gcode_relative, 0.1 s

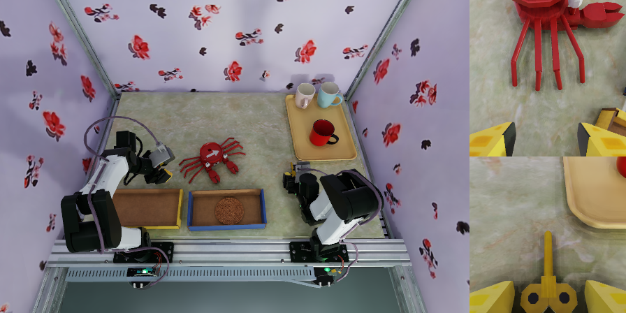R 299 -255 12, 87 6 -48, 7 -100 0, 51. L 279 243 95, 30 -55 -78, -89 -46 -2, 46. Camera -174 2 949, 51 -1 -86, -1 -100 1

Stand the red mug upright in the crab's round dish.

T1 G91 G1 X5.8 Y-1.9 Z22.0 A0.1 B-0.2 C0.4 S51.8
T2 G91 G1 X0.0 Y0.0 Z0.0 A0.0 B0.0 C0.0 S45.9
